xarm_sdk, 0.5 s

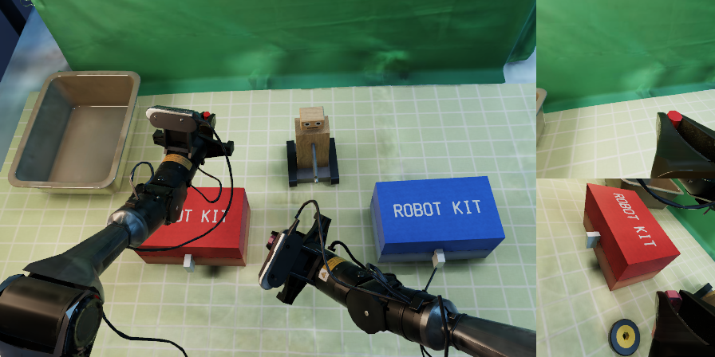R 272 65 141, 56 64 -53, 83 -42 36, 17. L 501 202 176, 94 -18 -30, -19 -98 0, 11. Camera -2 5 851, 49 10 -87, 5 -100 -8
right.set_servo_cartesian([272.2, 64.9, 141.5, 145.4, -50.1, 91.0])
right.set_gripper_position(148)
left.set_servo_cartesian([501.2, 202.1, 176.1, -179.4, -72.5, -11.7])
left.set_gripper_position(97)

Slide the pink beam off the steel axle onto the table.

right.set_servo_cartesian([247.9, 72.9, 135.3, 143.1, -35.3, 111.2])
right.set_gripper_position(0)
left.set_servo_cartesian([501.5, 202.0, 176.1, -179.4, -72.5, -11.7])
left.set_gripper_position(0)
